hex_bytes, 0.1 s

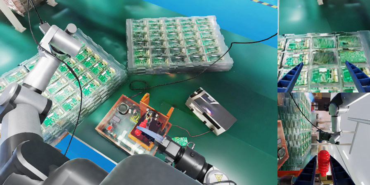R 7 610 172, -84 -1 55, -2 -100 -5, 28. L -427 671 608, -51 71 50, 70 0 71, 101. Camera 917, 0 88 47, 100 0 0

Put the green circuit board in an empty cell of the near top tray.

8067FE7FF800800800FFF8068027FD800800800000
